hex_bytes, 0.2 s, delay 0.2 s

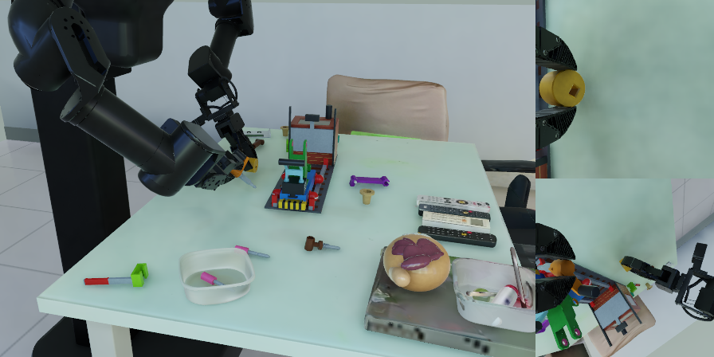R -85 427 1126, 25 38 89, 68 -73 12, 20. L -55 520 1422, 45 88 -14, 29 0 96, 44. Camera 556, 0 37 93, 100 0 0

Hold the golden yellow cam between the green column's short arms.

8008157E18BA7036C0FFF800800800800800800FFF
